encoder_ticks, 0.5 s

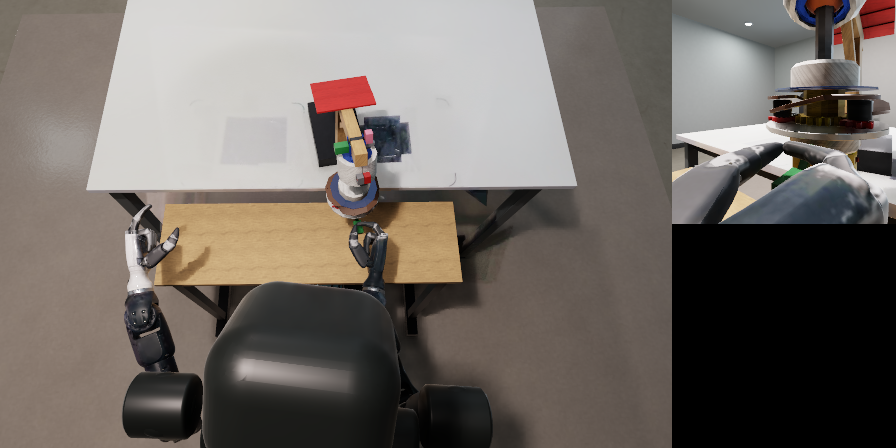R joints 2 3 22 -3 0 -4 -30, 416 -71 91, 69 68 25, 70 -71 -1, 0, tips -2 99 164, 6 127 168, -6 102 117, -26 105 118, -44 107 116. L joints 6 15 28 -11 -13 0 -11, 384 369 143, 78 -59 22, 57 81 15, 74, tips -6 61 181, -5 152 188, 9 98 122, 27 101 123, 45 104 119. Camera 12 -37 1085, 37 1 -93, 4 -100 0
2067,2087,2300,2009,2052,2000,1712,0,-2,99,164,6,127,168,-6,102,117,-26,105,118,-44,107,116,2111,2216,2368,1921,1904,2052,1927,74,-6,61,181,-5,152,188,9,98,122,27,101,123,45,104,119

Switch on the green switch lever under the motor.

2063,2076,2301,2027,2055,1984,1713,0,-2,99,165,6,127,168,-6,102,117,-26,105,118,-44,107,116,2111,2216,2368,1921,1904,2052,1927,80,-6,62,181,-5,152,188,9,98,122,27,101,123,45,104,119
